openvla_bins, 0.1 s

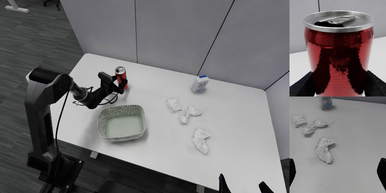R 272 242 400, 18 -45 87, 98 13 -14, 100. L -130 -95 799, 57 -54 62, 81 49 -31, 56. Camera 703, 0 -54 -84

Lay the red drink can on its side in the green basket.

128 128 128 128 128 128 255 129 125 117 127 121 134 130
